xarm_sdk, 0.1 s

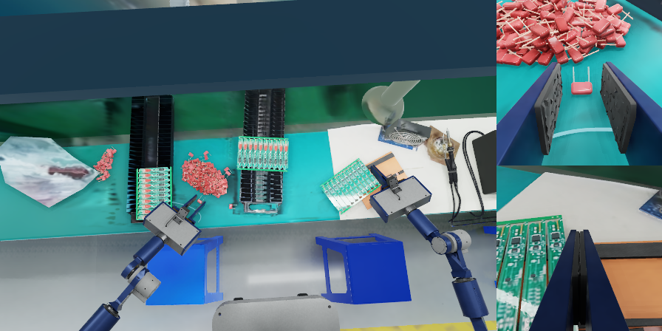R 661 -340 33, 81 31 -49, 36 -93 1, 0. L 594 246 18, 63 -54 -57, -65 -76 0, 28. Camera 446 88 1162, 22 -1 -97, -6 -100 0
right.set_servo_cartesian([660.7, -340.5, 32.8, 179.1, -60.4, 22.1])
right.set_gripper_position(0)
left.set_servo_cartesian([593.8, 246.1, 17.6, 179.9, -55.5, -40.4])
left.set_gripper_position(277)

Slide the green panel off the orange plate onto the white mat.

right.set_servo_cartesian([658.8, -334.3, 32.6, 180.0, -60.0, 21.3])
left.set_servo_cartesian([594.8, 245.8, 16.7, 179.8, -55.5, -40.3])
left.set_gripper_position(262)
